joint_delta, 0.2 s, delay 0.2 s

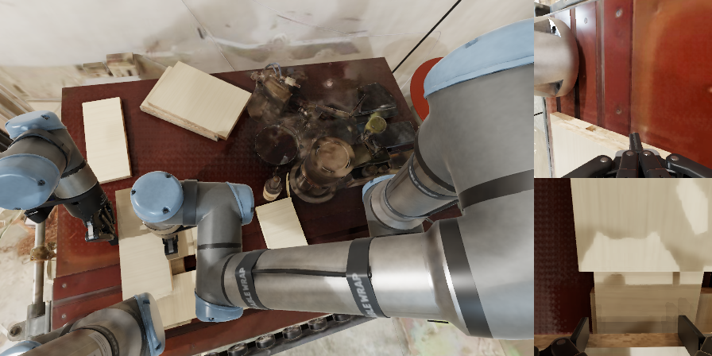R joints -10 -108 -118 -35 92 169, 221 150 53, 0 17 -99, -100 -1 0, 88. L joints -80 -88 -133 -85 93 -84, 224 281 69, -59 -5 -81, 81 2 -59, 0. Camera 88 0 747, 31 -18 -93, -23 -97 11

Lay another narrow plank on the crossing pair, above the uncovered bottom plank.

R538526466521495537500 L488544458498489494500
